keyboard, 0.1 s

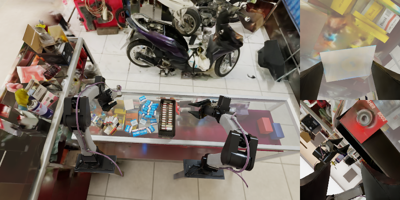R 262 875 417, -60 57 56, 10 74 -66, 47. L -285 987 483, 23 97 12, 47 0 -89, 73. Camera 1003, 1 88 47, 100 -1 0

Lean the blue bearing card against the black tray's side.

L> d12 r8 s2 i2 q2 l1 x42
